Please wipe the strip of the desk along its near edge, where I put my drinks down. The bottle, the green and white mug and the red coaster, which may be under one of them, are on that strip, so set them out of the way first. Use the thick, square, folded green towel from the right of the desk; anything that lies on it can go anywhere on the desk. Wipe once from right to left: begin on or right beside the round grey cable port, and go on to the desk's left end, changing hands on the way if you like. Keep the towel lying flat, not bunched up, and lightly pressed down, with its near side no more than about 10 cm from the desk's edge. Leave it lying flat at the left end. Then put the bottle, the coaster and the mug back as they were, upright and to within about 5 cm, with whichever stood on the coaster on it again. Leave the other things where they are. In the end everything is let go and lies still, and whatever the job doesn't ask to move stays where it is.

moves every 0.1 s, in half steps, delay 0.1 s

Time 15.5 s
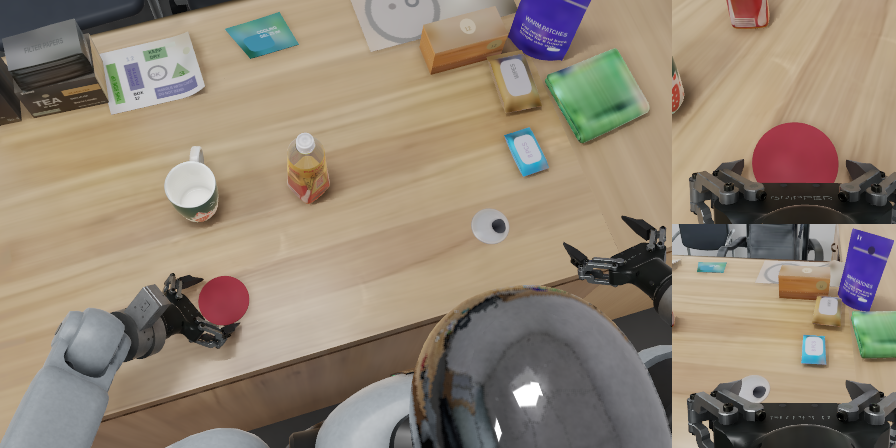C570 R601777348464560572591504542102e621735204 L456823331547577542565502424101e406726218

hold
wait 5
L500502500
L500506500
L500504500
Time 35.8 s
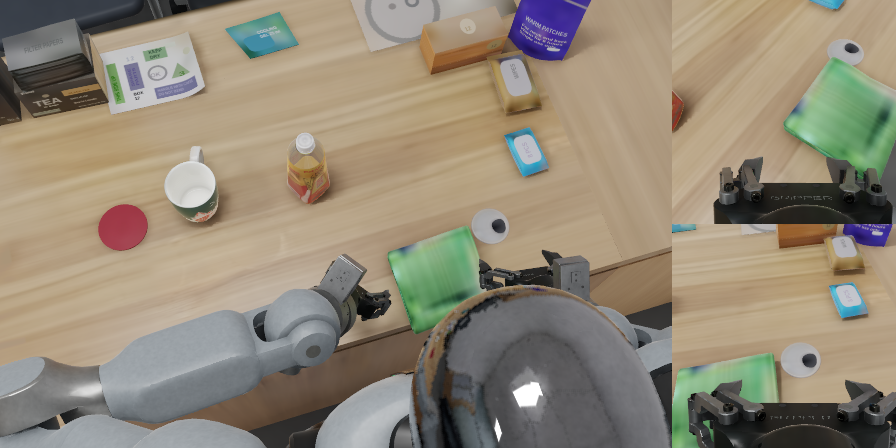C570 R576792344483574566598506518101e668709269 L522802334533583545579502439065e411734271

R556456508513480499500 L627514506
R536470503509484496500e446358612 L616512507
R518486501504492499500 L578512503e570520557
R499492504 L549510500e540496552
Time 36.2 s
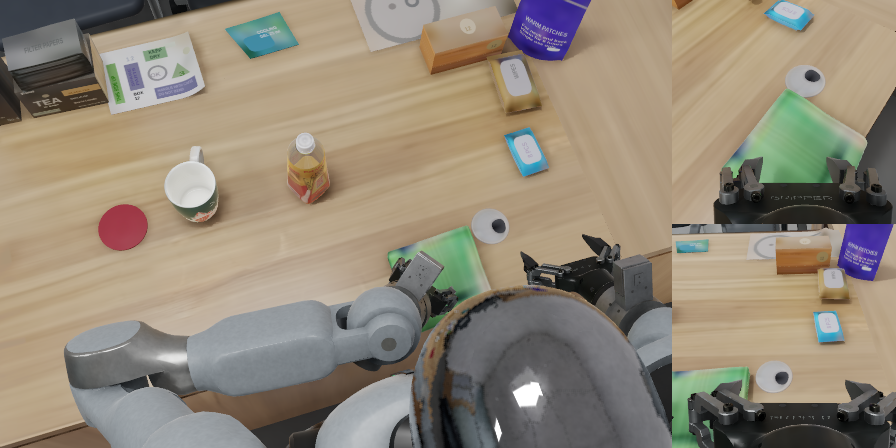C570 R588784345476568569596504529101e666667297 L547804335534583545579501439065e431747286

R494492507e504502491 L517504506
R492490508e505504489 L508502500
R491490510
R492490508
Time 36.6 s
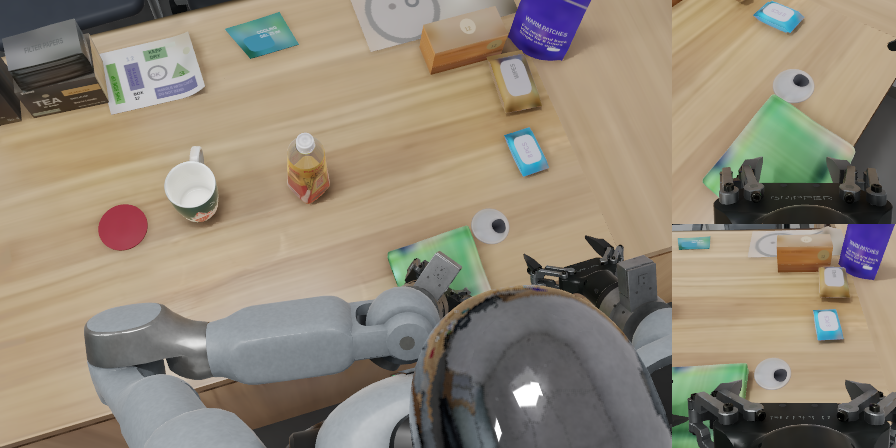C570 R589785344476569569595504529101e665665298 L551805336533583545579502439065e435746291

R493492504
R495496503
R495496503
hold
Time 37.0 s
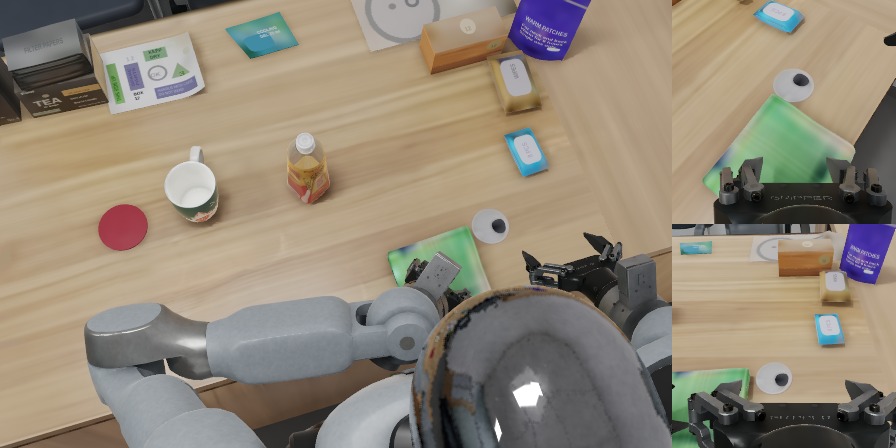C570 R588784345475568569595504530101e665665298 L551805336533583545579502439065e435746291

hold
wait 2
L508508510
L516520519
L527540532e524484541
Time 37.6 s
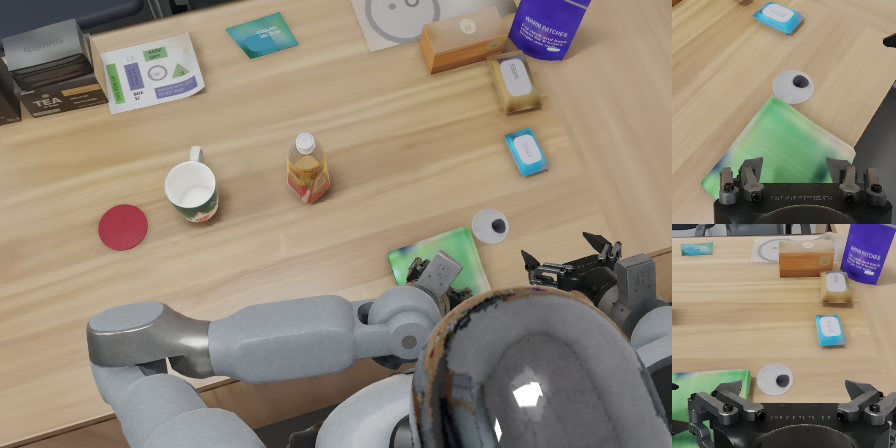C570 R587783345475568569595505530101e665665298 L552806337533583545579502439065e436746292

L535556542498498500500e534480552
L518554534
L501550513
L496536499e501482521
